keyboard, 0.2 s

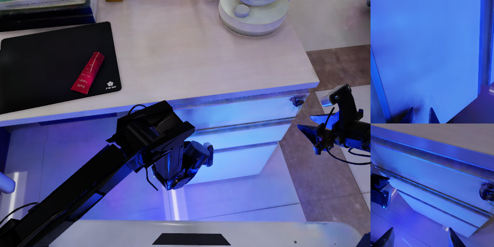R 293 601 346, -56 58 59, 79 15 60, 46. L -18 863 415, -5 63 77, -1 77 -63, 11. Camera 616, 0 87 50, 100 0 0

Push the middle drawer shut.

L> w2
